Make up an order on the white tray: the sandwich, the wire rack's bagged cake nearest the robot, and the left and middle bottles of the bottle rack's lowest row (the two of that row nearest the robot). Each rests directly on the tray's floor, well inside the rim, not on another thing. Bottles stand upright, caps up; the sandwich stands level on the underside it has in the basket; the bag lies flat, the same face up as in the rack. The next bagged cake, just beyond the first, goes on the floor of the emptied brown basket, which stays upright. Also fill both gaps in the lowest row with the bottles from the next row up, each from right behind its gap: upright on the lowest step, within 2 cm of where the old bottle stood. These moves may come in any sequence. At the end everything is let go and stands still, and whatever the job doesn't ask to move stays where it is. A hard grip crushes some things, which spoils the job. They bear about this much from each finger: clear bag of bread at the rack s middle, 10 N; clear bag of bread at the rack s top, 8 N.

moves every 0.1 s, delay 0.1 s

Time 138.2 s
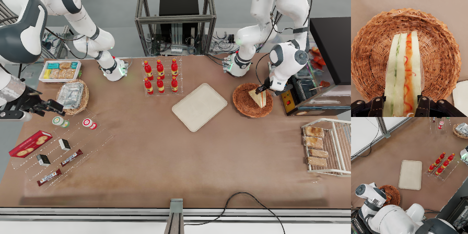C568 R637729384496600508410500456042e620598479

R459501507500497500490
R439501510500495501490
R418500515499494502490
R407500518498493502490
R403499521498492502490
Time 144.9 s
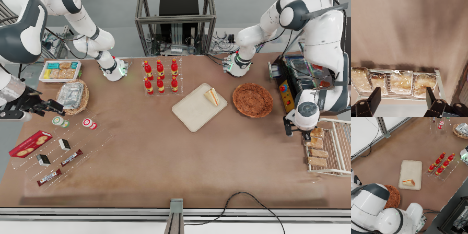C568 R697734309555583490514503599073e641614412

R556514480503507497500
R554515482502505498500
R552515484502504499500
R542511486502503499500
R533507487501503499500
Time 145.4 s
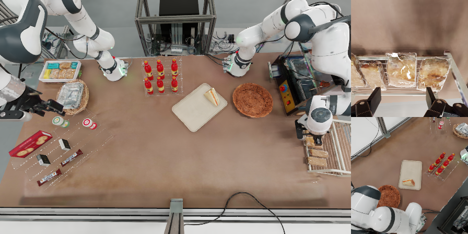C568 R716740305556582490517501599072e648621406

R519502489501503499500
R508498491501503499500
R503495493501503499500
R501494494501503499500
R500494495501503500500
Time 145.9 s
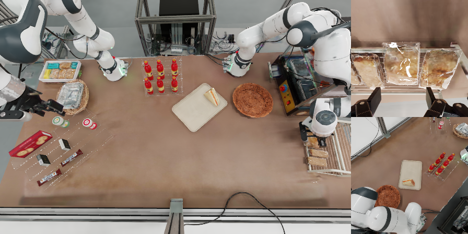C568 R721742303556582489517501599072e651625404

R500494495501503500500
R500495497
R499497498
hold
hold
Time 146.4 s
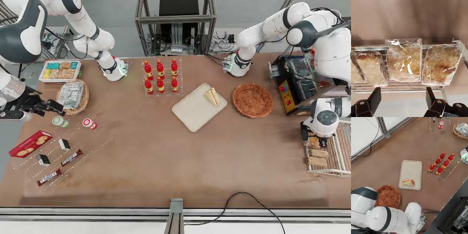C568 R721741302556582488520500598072e651625404

hold
hold
hold
hold
hold
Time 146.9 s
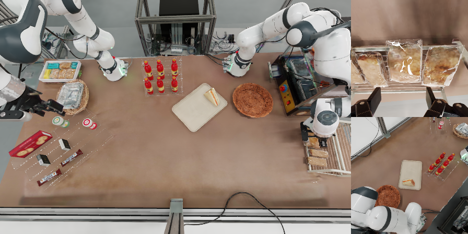C568 R721741302556582489520500598072e651625404

R500503501500500499500
R500506501
R499509501500500498500
R499512501
R499512501499500497500
R500513501499499497500
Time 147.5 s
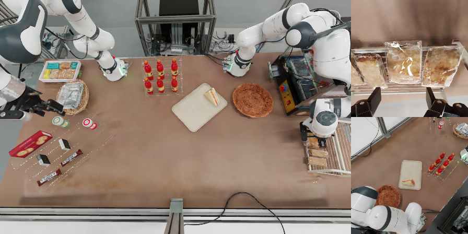C568 R720743302556582489520499598072e650626403

R501512501499499496500
R501512501498499496500
R502512500498499496500
R502513500498500496500
R502513500498500496500
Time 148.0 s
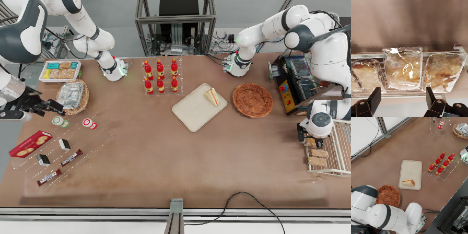C568 R720746302558581489520499598072e649627401

R502513500498500496500
R501513500498499496500
R501512500498499496500
R501511499498499496500
R502511499499500497500
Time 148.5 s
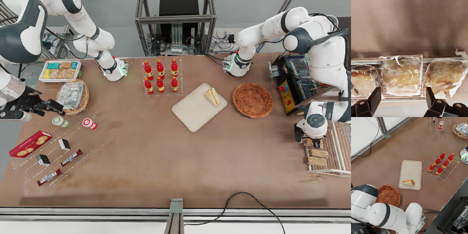C568 R720750303560580489519499598072e649629399

R503511498499500497500
R504511498498500497500
R504512497498500497500
R504512496498500497500
R503513496498500497500
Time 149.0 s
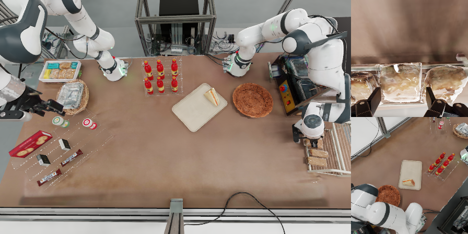C568 R720754304560579490519498598072e649631398

R504513495498500497500
R504511496498500498500
R504511496498500498500
R504511497498500498500
R504512497498500497500
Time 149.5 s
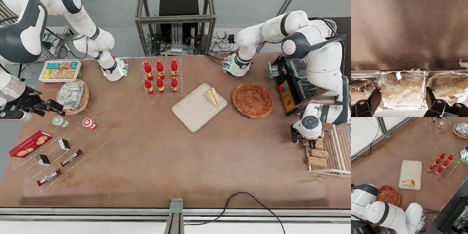C568 R719756303560579489520499598072e649632397

R504511497498500497500
R504510497498499497500
R504508498
R505506498
R505505499
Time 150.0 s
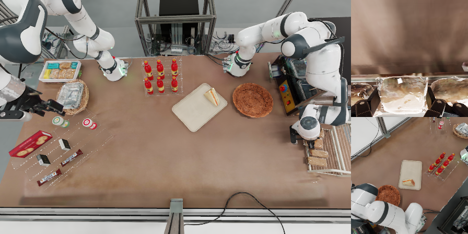C568 R719758303560579489519499598072e649634396

R505504499
R504504499
R502503499499500499493
R502502500500500500493
R501501500500500500493
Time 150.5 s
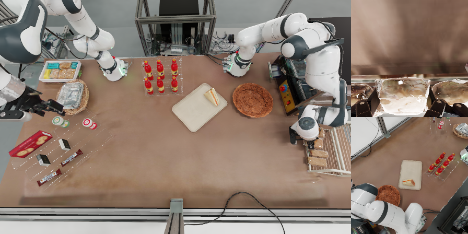C568 R720759303562578488519500598067e649635396

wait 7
R500497500
R500494500
R500491500
R500488500
R499485500
R498486501
R497484502
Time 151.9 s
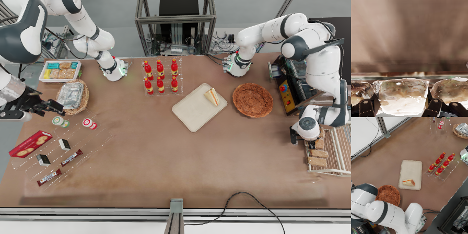C568 R721758302562577488519500598066e650635396

R497483503
R496481503
R496480504
R496479505
R495480507
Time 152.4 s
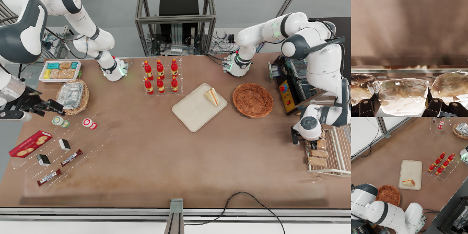C568 R722755301562577486519502598066e650634396

R495480508503500501500
R494481509503500501500
R494484511503500502500
R493484511504500502500
R493484512504500502500
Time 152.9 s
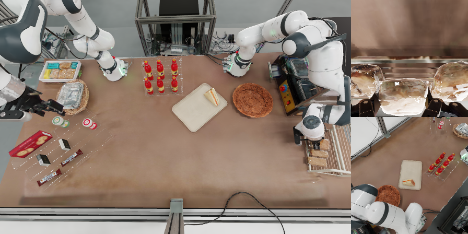C568 R722752299563576485520503598066e650632397

R492483513504499502500
R492483513503499502500
R491486514504499502500
R491489514504499502500
R491491515504499503500
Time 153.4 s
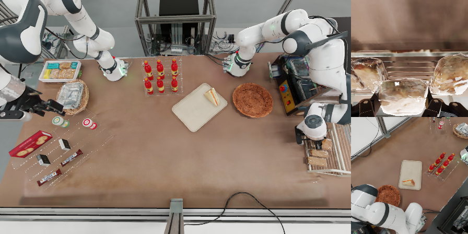C568 R723749299563576485520502598066e650631398

R491493514504499503500
R491493514504499503500
R491493514503499503500
R492492512503499502500
R494493509
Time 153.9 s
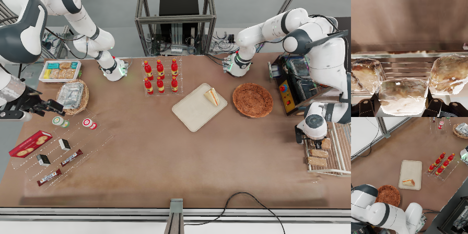C568 R721748301562578487520501598066e649629399

R497496506
R499499502
R500503500
R501504498
R502503497
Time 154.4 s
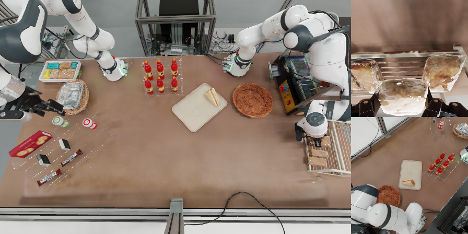C568 R720746304561578489519499598066e648627401

R502502496
R502502496
R502502496
R502502496
R502502496
R502502496
R502501496
R502501496
R501500497
R501500498
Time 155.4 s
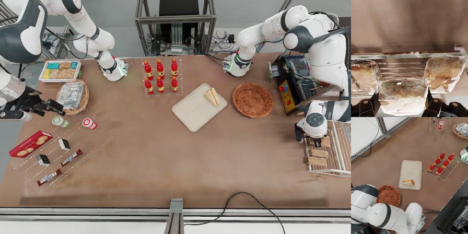C568 R720747303561578488519499598066e649628401

hold
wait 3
R492496502
R483492503
R464482507
R447473511
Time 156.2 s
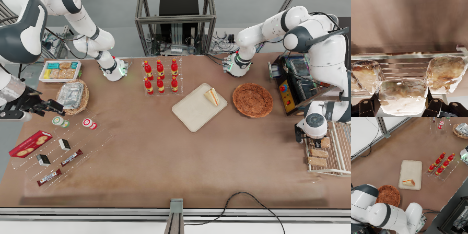C568 R719747301561578487520500598066e647626401

R430464524
R419458536
R416459553
R418463565
R426472579
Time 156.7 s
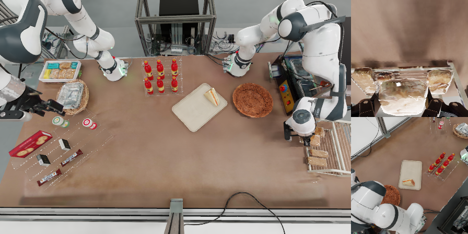C568 R692736306561578487521500598066e638616410

R434479588
R440485594
R444487596
R446487595
R447487594499500497500
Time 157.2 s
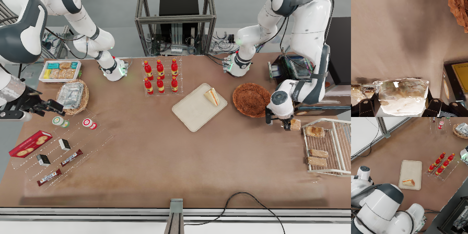C568 R669733333560580490519499598066e628603429

R448486593498500497500
R448486592498500497500
R449486591498500498500
R450486590498500498500
R457489582497500498500
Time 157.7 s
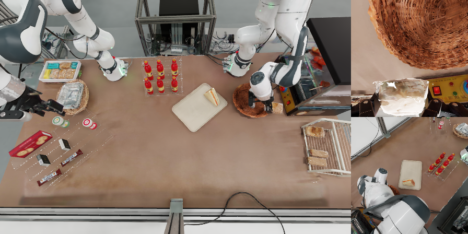C568 R649732362560580490519497598066e622597452

R463492574496500497500
R474504560496500497500
R482516547497500498500
R492529532497499498500
R497540521
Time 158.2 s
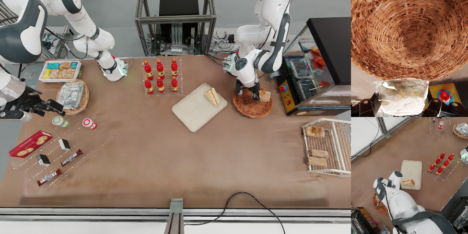C568 R638734381562578489520499598066e619597466

R499547511
R500554507
R500556505
R499555503
R497546499
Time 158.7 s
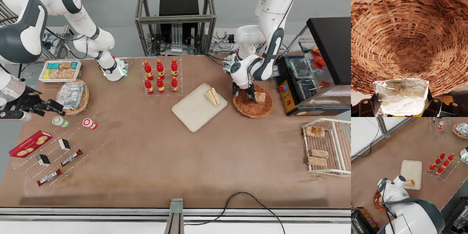C568 R638749384563577488519500598066e618597451

R497538498
R497529498
R498522498
R500514499
R501508500
